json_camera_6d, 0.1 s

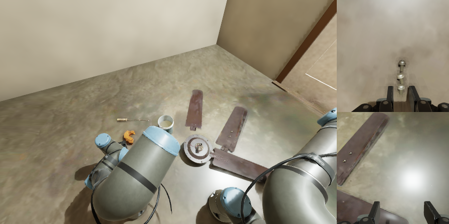R 722 134 630, 4 23 97, 100 1 -4, 64. L -338 336 928, 2 63 78, 40 71 -58, 25. Camera 944, -2 -63 -78
{"right": {"position": [0.722, 0.134, 0.630], "rotation": [0.022, -0.973, 0.229, 0.999, 0.013, -0.042], "gripper": 0.064}, "left": {"position": [-0.338, 0.336, 0.928], "rotation": [0.914, -0.327, 0.239, 0.405, 0.709, -0.578], "gripper": 0.025}}

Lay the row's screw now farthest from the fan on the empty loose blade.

{"right": {"position": [0.722, 0.135, 0.630], "rotation": [0.023, -0.973, 0.228, 0.999, 0.014, -0.043], "gripper": 0.064}, "left": {"position": [-0.337, 0.339, 0.931], "rotation": [0.915, -0.327, 0.237, 0.403, 0.709, -0.579], "gripper": 0.024}}
